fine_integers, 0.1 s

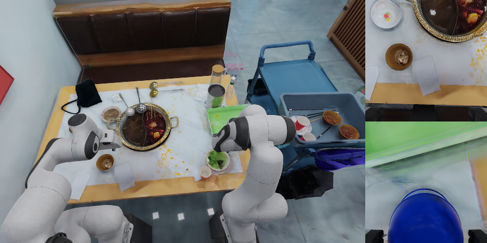R 435 -363 69, 2 0 -100, -21 -98 0, 78. L 327 329 356, 0 -2 -100, 2 -100 2, 78. Camera -124 -48 1258, 54 -3 -84, -8 -100 -2
43550,-36288,6859,-31232,3353,-265,7800,32730,32862,35589,31237,354,33,7800

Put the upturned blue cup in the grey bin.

43656,-36293,6502,-31221,3316,-233,7800,32729,32862,35588,31237,354,33,7800
